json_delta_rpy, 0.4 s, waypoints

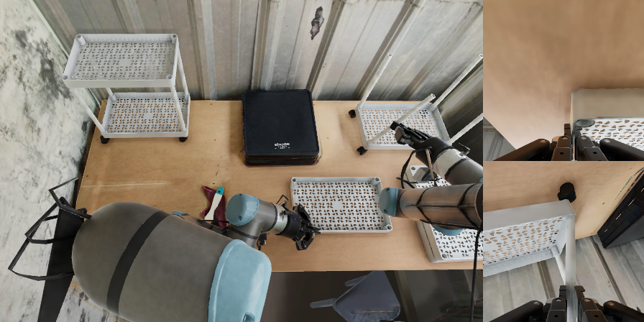R 607 -452 159, 88 27 -38, -14 93 34, 12. L 330 -189 26, -2 -74 -67, 100 -3 0, 4. Camera 117 55 891, 47 -4 -88, -4 -100 2

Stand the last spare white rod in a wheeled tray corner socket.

{"right": {"position": {"x": -6.4, "y": 38.3, "z": 4.0}, "rotation": {"roll": -18.5, "pitch": -2.5, "yaw": 0.4}, "grip": 0.00}, "left": {"position": {"x": 0.2, "y": -0.7, "z": 0.9}, "rotation": {"roll": 0.0, "pitch": 0.4, "yaw": -0.6}, "grip": 0.00}}
